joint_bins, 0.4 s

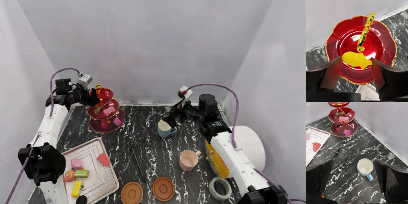R joints 12 88 81 -9 -40 -10, 424 -114 311, 60 77 -22, 79 -62 -1, 94. L joints 8 121 123 -36 31 16, 571 302 255, 78 -40 -48, -44 -90 3, 62. Camera -52 -33 857, 70 0 -71, 0 -100 0

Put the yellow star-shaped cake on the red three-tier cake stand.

128 128 128 128 128 128 254 127 129 130 126 129 128 234
